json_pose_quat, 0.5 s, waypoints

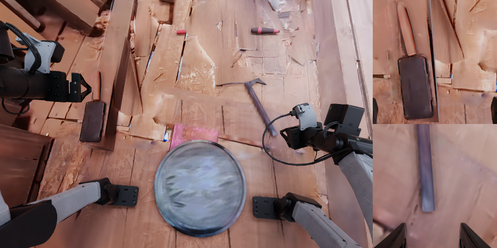R 263 -323 97, 45 16 -88, 33 -94 0, 46. L 275 354 311, 46 0 -89, -2 -100 0, 98. Camera 52 8 714, 33 6 -94, 8 -100 -3
{"right": {"position": [0.263, -0.323, 0.097], "rotation": [0.040, -0.956, -0.164, -0.241], "gripper": 0.046}, "left": {"position": [0.275, 0.354, 0.311], "rotation": [0.000, 0.971, -0.008, 0.239], "gripper": 0.098}}

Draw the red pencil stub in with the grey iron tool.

{"right": {"position": [0.263, -0.314, 0.076], "rotation": [0.056, -0.949, -0.193, -0.245], "gripper": 0.045}}
